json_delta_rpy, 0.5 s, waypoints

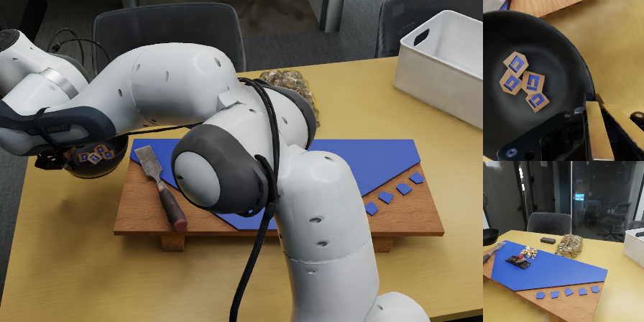R 530 463 164, 14 -6 -99, -88 45 -15, 4. Camera -253 185 920, 70 -9 -71, -13 -99 0

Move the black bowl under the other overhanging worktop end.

{"arm": {"position": {"x": -23.2, "y": -205.3, "z": 68.3}, "rotation": {"roll": -0.7, "pitch": -0.6, "yaw": 4.1}, "grip": 0.00}}
